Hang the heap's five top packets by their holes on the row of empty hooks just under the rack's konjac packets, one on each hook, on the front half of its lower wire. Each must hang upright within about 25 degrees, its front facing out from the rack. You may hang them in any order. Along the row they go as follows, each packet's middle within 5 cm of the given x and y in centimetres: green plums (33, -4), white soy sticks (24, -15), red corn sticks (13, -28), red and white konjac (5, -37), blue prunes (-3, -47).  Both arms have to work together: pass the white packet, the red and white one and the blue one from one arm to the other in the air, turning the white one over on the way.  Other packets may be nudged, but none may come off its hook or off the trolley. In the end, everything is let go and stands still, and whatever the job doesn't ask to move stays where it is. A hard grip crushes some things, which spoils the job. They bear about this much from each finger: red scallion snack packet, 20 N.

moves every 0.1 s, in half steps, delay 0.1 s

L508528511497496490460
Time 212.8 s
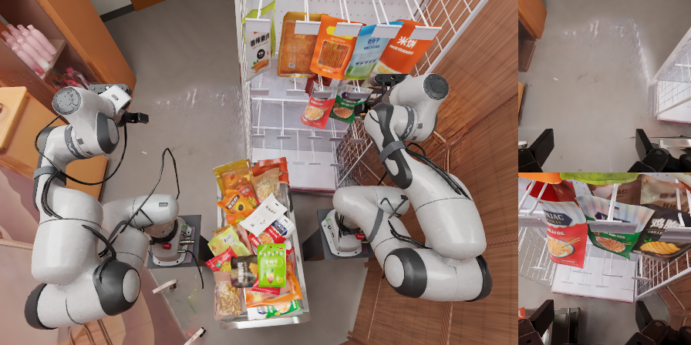C565 R608693406495587548600503505088e601648255 L380693394495587548600502505088e406649245

L515554520493492481460
L522578531492490473460
L518564530495490476460
L523568535494490475463
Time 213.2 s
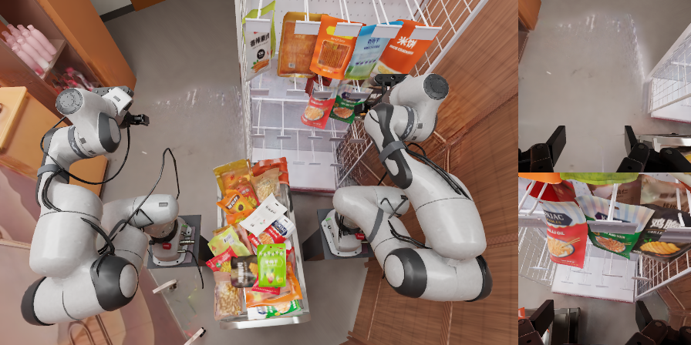C565 R608693406495587548600503505088e601648255 L381700395500589545600496508062e405646247

L530570538494488471473
L536578543493486467482
L539586545491484465491
L541588547489484465500
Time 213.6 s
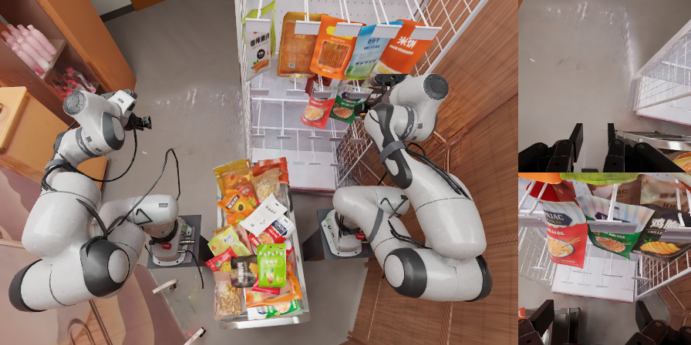C565 R608693406495587548600503505088e601648255 L384711399510590542598484513030e402639255

L539588547489484467500
L541586547487482467500
L541586547485482468500
L542584545485482468500
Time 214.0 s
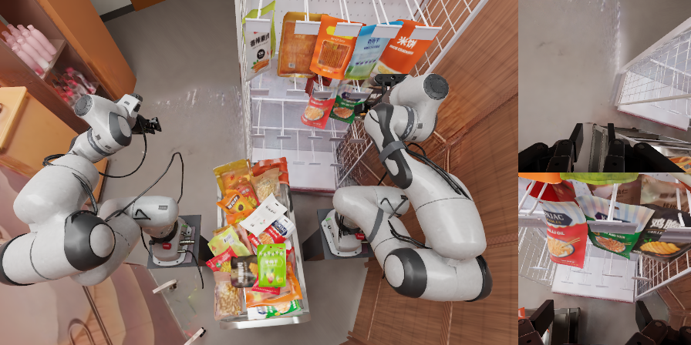C565 R608693406495587548600503505088e601648255 L389724404522590537593469521030e395631267

L543582547484480470500
L543578551484480472500
L544574553482482474500
L546574552481482476500
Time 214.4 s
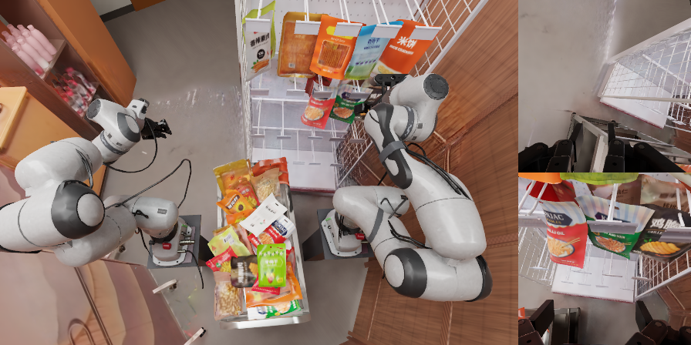C565 R608693406495587548600503505088e601648255 L397738408534589532583456534030e390625285

L550574552479484479500
L547570550479484481500
L555568547478484485500
L560564542476482487500
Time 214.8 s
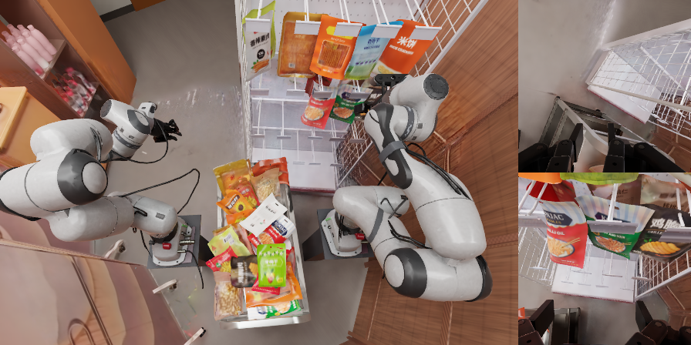C565 R608693406495587548600503505088e601648255 L404748412541588525575452545030e389622300

L560554538476484489500
L571544529471482492500
L581534519467480492500
L577522514469482494500
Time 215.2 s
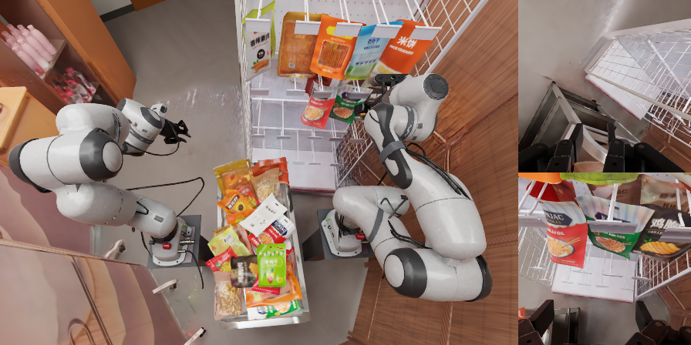C565 R608693406495587548600503505088e601648255 L413757415543588517569455557030e394622315

L585512502467480496500
L590504492466478501500
L577498489470482502500
L578492477469482506500
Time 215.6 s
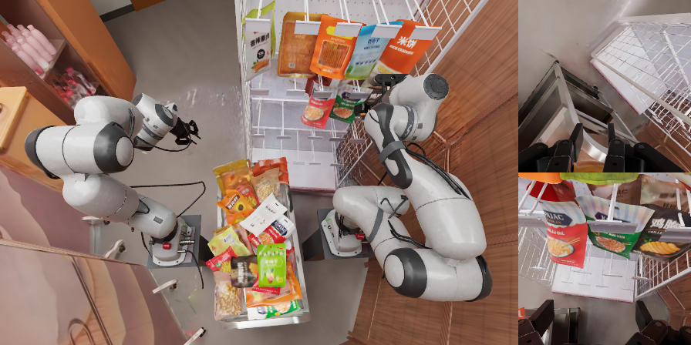C565 R608693406495587548600503505088e601648255 L425760414543590507562465570030e398623321

L576488467467482509500
L566486469469484508500
L569482460469482508500
L570480452469480510500
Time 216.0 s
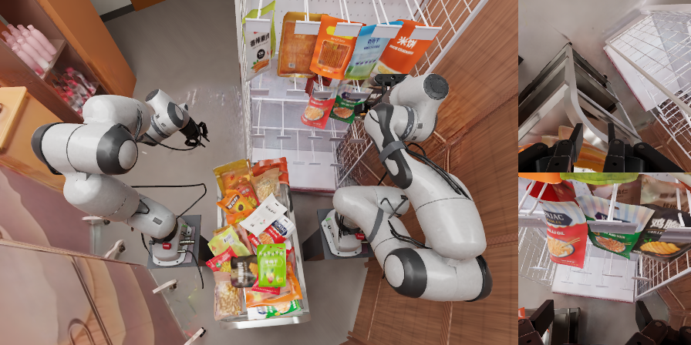C565 R608693406495587548600503505088e601648255 L435760409540592496557479579030e401623322

L564480453471480510500
L567478444473480510500
L566476438473478510500
L562474435473478510500
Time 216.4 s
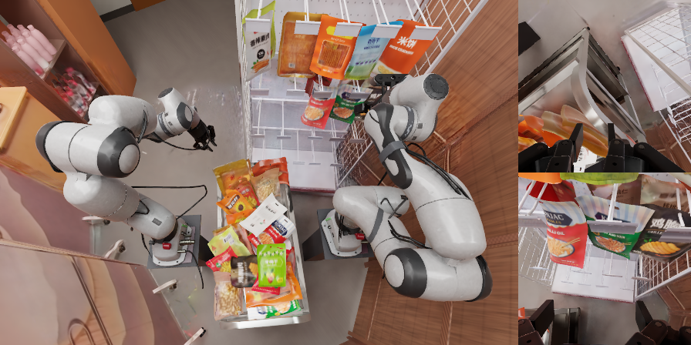C565 R608693406495587548600503505088e601648255 L445759402536592486550494586030e402623321

L561472429475478509500
L560472425475476511500
L556472424477476511500
L553476418477474511500
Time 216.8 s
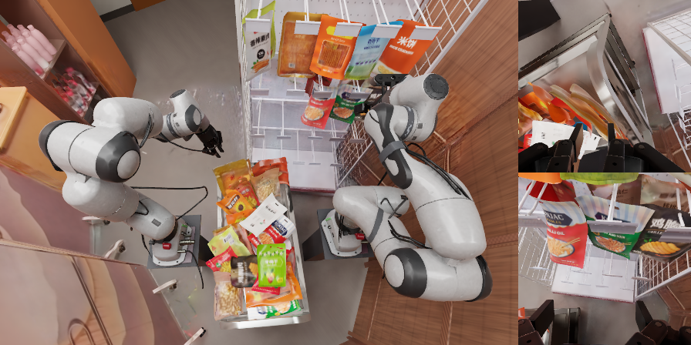C565 R608693406495587548600503505088e601648255 L455758393534591477540508591030e404622320

L550478410477474511500
L548480409477474509500
L550480406479472509500
L551482404479470507500
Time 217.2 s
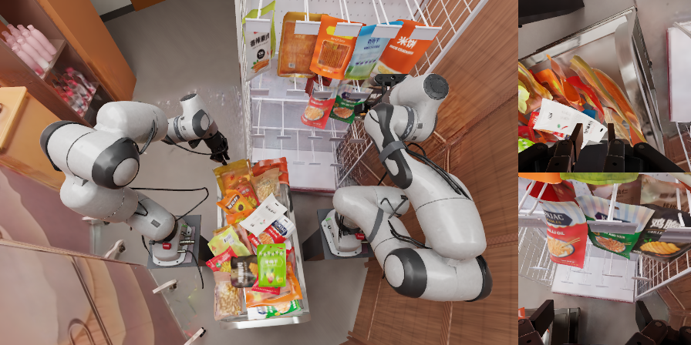C565 R608693406495587548600503505088e601648255 L463758382531590470528522594030e404622317

L549482402479470507500
L547484401479470507500
L545484401479470507500
L545486401479470509500
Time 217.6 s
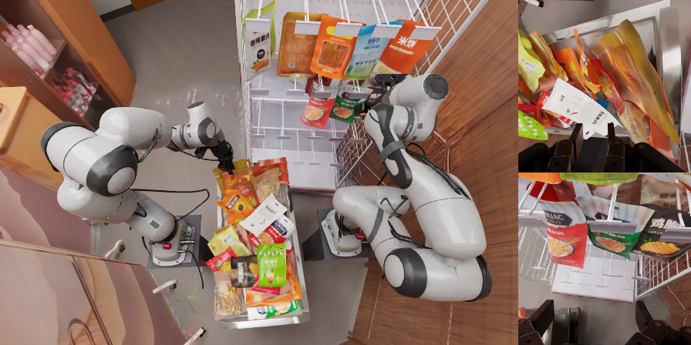C565 R608693406495587548600503505088e601648255 L471758367531587463512535593030e405622314

L543488399479470509500
L543490399479470509500
L539492400481470509500
L537494400481470509500
